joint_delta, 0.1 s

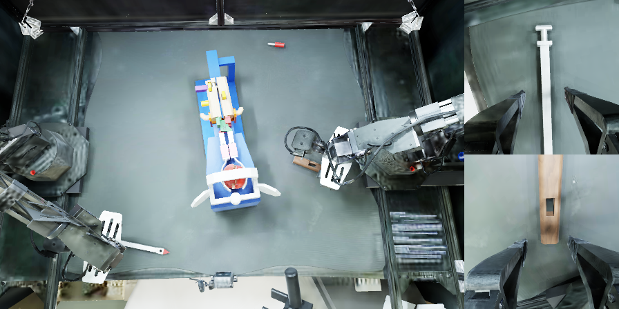R joints 9 -16 57 2 47 31, -43 -277 41, -3 0 -100, 92 -39 -2, 44. L joints -43 13 28 -13 71 155, -220 295 34, 10 41 -91, 98 -21 1, 44. Camera -198 -18 812, 25 -1 -97, -2 -100 1

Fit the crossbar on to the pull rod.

R498502503500499497501 L500500497499499502499
